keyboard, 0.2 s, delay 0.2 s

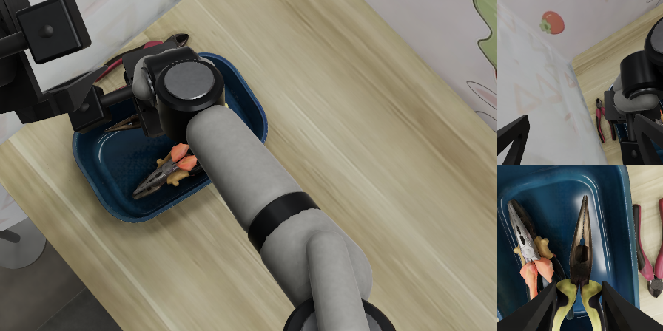R -112 918 271, -14 99 -4, -35 -1 94, 38. L -158 646 274, 59 61 54, 33 43 -84, 89. Camera 1017, 0 98 21, 100 0 0

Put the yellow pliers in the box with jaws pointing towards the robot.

R> d1 f4 q2 x38
